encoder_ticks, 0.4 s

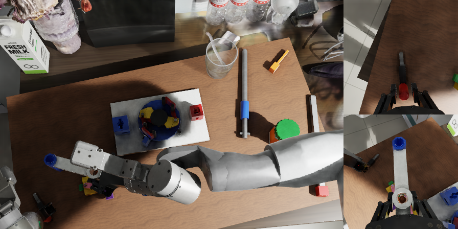R joints 58 23 -84 -111 84 44 -35, 345 152 217, 34 62 -70, 88 -47 1, 32. L joints -83 79 118 -126 -136 6 59, 299 314 108, 25 10 -96, 37 -93 0, 29. Camera 169 19 1042, 31 -7 -95, -23 -97 0
2712,2309,1092,779,3005,2552,1649,32,1108,2950,3391,620,497,2114,2720,29

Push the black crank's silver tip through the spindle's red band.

2705,2310,1080,791,2986,2539,1661,20,1108,2950,3391,620,497,2114,2720,28
